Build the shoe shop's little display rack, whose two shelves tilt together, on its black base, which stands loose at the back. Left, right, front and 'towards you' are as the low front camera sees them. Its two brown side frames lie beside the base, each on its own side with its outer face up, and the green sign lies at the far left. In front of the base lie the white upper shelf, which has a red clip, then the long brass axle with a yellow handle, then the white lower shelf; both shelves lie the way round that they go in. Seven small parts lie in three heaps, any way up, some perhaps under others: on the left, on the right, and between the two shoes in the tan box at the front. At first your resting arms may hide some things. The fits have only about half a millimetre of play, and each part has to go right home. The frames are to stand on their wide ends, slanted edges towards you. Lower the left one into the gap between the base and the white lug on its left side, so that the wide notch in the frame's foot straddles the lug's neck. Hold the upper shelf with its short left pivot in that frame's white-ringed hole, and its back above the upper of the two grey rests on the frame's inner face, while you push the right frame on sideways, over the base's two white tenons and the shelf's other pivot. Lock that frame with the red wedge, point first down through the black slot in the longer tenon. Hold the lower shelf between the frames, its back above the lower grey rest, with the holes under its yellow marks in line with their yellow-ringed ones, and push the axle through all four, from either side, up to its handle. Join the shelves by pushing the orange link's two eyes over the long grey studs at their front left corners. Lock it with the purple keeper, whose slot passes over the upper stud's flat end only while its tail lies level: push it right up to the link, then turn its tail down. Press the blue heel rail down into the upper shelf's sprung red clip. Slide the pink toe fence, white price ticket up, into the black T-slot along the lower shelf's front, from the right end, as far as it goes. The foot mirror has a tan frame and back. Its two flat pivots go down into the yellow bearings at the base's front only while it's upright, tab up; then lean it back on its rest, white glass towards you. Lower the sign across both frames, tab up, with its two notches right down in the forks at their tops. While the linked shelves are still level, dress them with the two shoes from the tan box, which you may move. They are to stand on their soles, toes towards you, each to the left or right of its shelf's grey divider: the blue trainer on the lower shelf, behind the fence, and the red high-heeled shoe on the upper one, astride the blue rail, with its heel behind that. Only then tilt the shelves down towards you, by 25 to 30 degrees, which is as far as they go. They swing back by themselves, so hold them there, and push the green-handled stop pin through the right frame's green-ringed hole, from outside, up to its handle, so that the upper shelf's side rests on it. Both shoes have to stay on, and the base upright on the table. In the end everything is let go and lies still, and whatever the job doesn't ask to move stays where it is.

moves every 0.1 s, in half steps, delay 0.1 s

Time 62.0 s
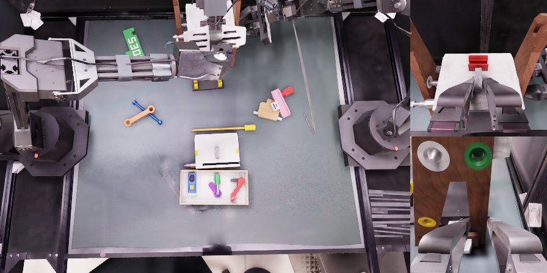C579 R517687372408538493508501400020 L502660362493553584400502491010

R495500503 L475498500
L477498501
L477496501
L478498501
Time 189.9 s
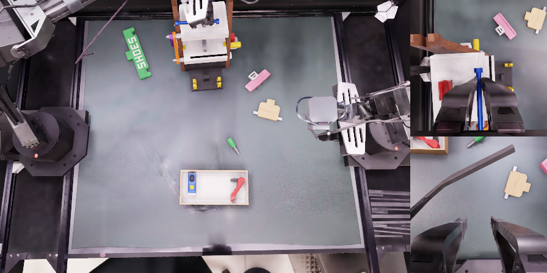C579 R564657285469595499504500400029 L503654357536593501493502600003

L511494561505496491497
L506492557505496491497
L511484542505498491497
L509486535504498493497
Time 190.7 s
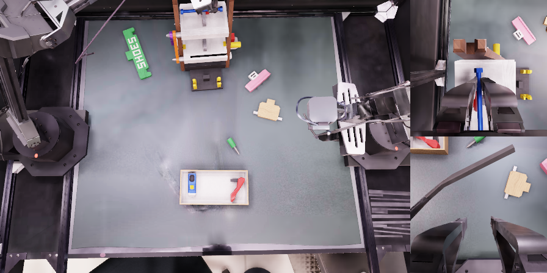C579 R564657285469595499504500400029 L505658368537593502490502600003

L503478516504498495497
L501480517504496495497
L502480513504498495497
L504480506504498495497
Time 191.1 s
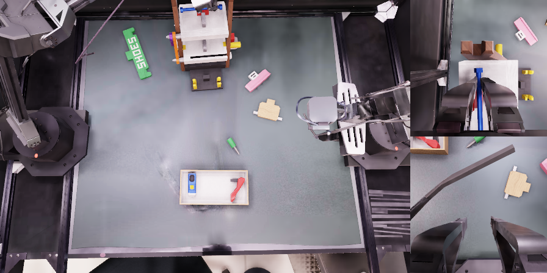C579 R564657285469595499504500400029 L504658370537593503489501599003

L510482495
L510486491
L510486491
L507488492
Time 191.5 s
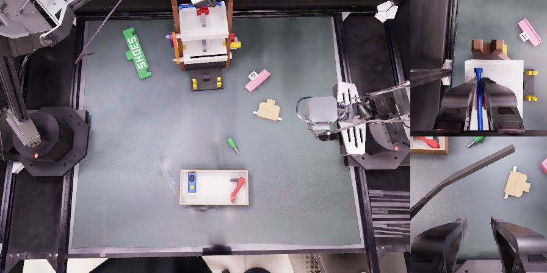C579 R564657285469595499504500400029 L504657371538592504488501599003

L504488493
L501492498
L498494499
hold
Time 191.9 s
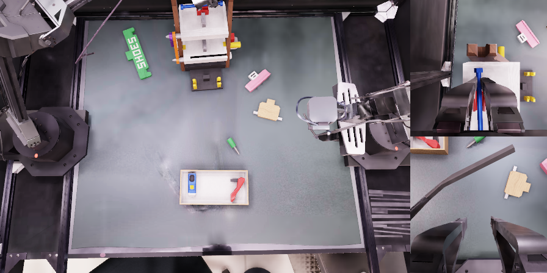C579 R564657285469595499504500400029 L505656370539592504489500599003

hold
hold
L499504497
hold
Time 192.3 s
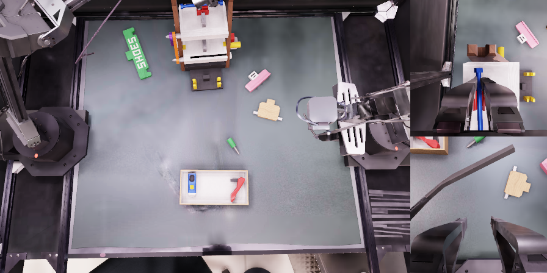C579 R564657285469595499504500400029 L505655370539592505489500599003

hold
L500504500
hold
hold
hold
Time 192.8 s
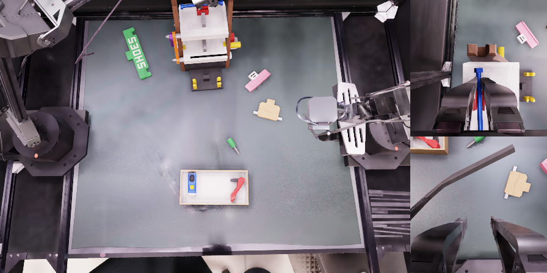C579 R564657285469595499504500400029 L505655370539592504489500599003

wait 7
L502504501
L503506503500502500497
L503514503
L503522505
L501526504
L499532504
L497530501
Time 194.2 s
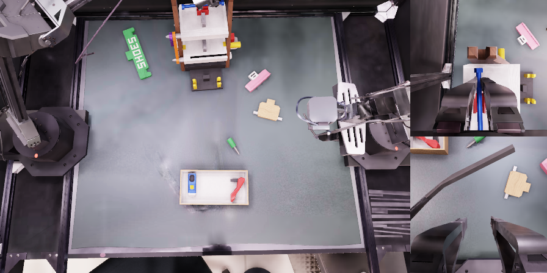C579 R564657285469595499504500400029 L505656371540591505489500599003

L496530501
L496534501
L496532501
L496528501
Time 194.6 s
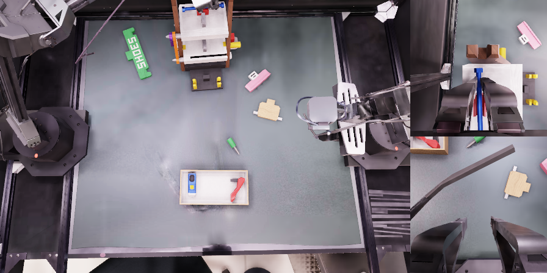C579 R564657285469595499504500400029 L505659371540591505489500599003

L496528501
L496524501
L494524500
L492524499
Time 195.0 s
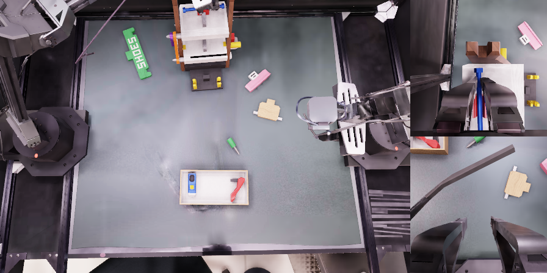C579 R564657285469595499504500400029 L506659371541591505489499599003

L494524500
L494524500
L494524500
L494522500
L494518498
L498506499
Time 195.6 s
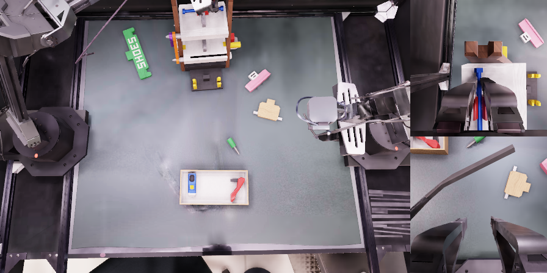C579 R564657285469595499504500400029 L505662371540592505490500599003

L496506499
L497504501
L497504501
hold
L498504499
L498504499
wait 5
L500502500500502500514
L500502500500500500510
L500500500500500500506
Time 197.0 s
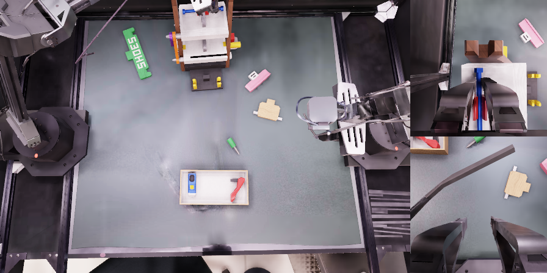C579 R564657285469595499504500400029 L505662371540592505489500599009

hold
hold
L503500497
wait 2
L497494497
L495486496
L487466494499504502500
L482448492501508503500
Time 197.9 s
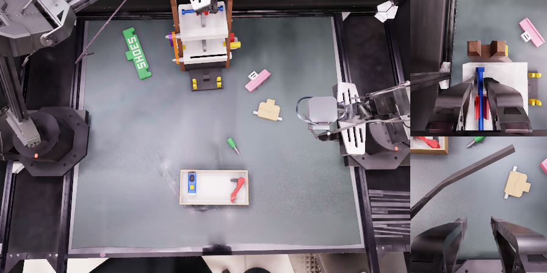C579 R564657285469595499504500400029 L504662371539592504490500599012

L482430483509526505530
L486412474514544509530
L488404473521562513517
L494404473525574513500
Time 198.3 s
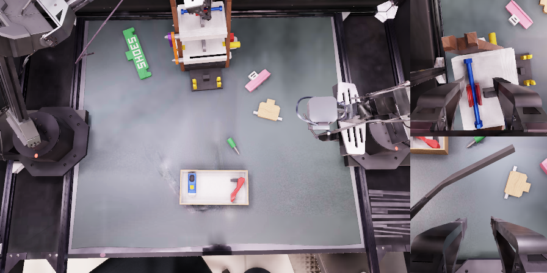C579 R564657285469595499504500400029 L500657367531595498510499600040

L497432478524580517500
L499452485523582518500
L499470497523582518500
L499478504523580518500
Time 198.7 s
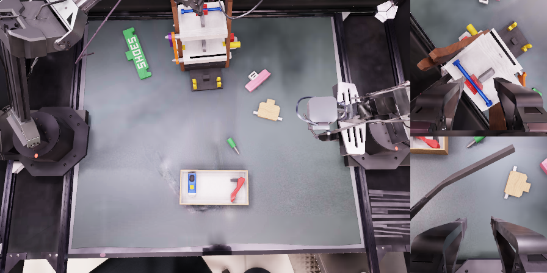C579 R564657285469595499504500400029 L498650364516599498558492581041

L499486510523580518500
L497492514525582519500
L498498518524576517500
L499500521523570514500
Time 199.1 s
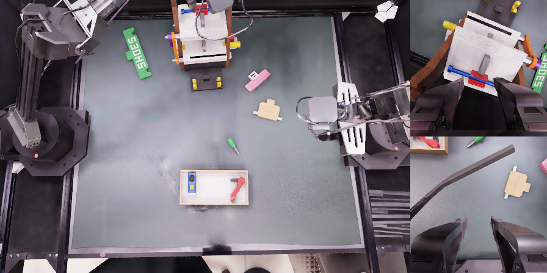C579 R564657285469595499504500400029 L496653366501600505592497540041

L500498519516550510500
L501500515511530504500
L503492509507514498500
L506484500505506497500
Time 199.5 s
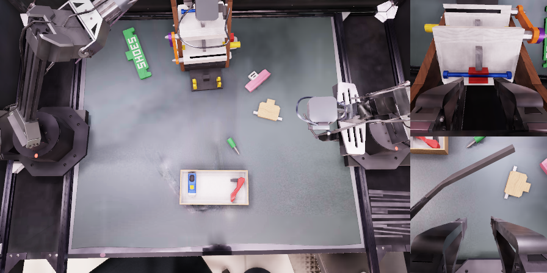C579 R564657285469595499504500400029 L495657370496599512599502513041

L506476500504502495500
L507476498504502495500
L509472499504502493500
L509472499504502493500
L506474500504502493500
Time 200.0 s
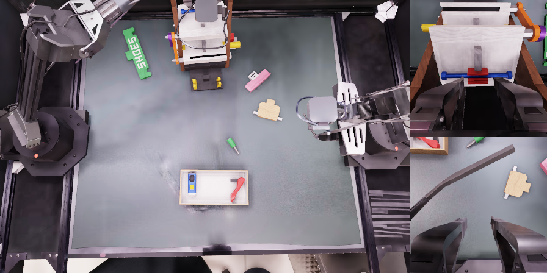C579 R564657285469595499504500400029 L495657370495599513599503512041

L507480498504502495500
L503480499
L503484499
L499490502
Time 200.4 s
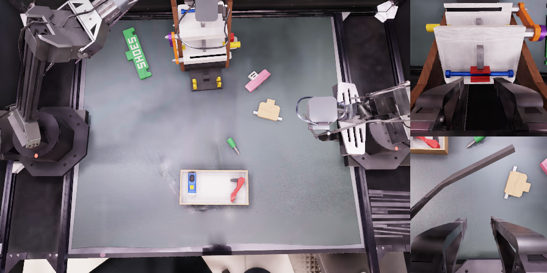C579 R564657285469595499504500400029 L495655370497599514599501511041

L497496501
hold
hold
L500504500
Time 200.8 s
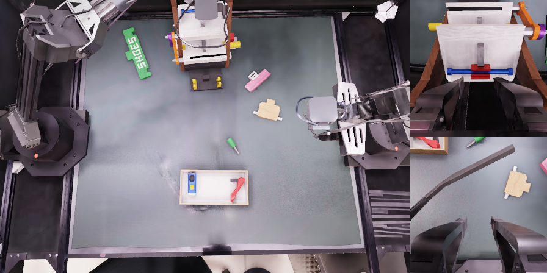C579 R564657285469595499504500400029 L496654370498599515599500511041

L500504500
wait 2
L499506502
L498510499
L496516501
L492520499
L494520498
L494518498
